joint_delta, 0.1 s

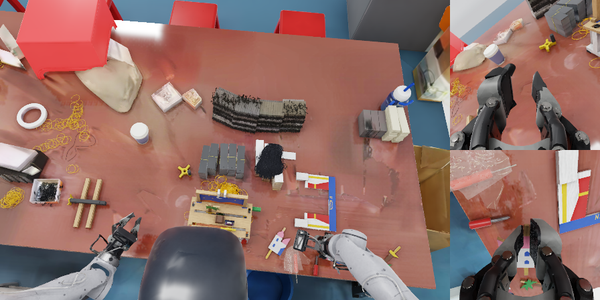R joints -18 -6 -8 -105 -56 -32 29, 338 -387 96, 22 16 -96, 96 -23 18, 7. L joints 79 -21 -23 -103 53 40 36, 363 277 171, 93 -35 -10, -35 -80 -48, 19. Camera 58 -50 1396, 44 2 -90, 8 -100 1

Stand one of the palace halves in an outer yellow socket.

R495538501438526587476493 L500500500500500500500501
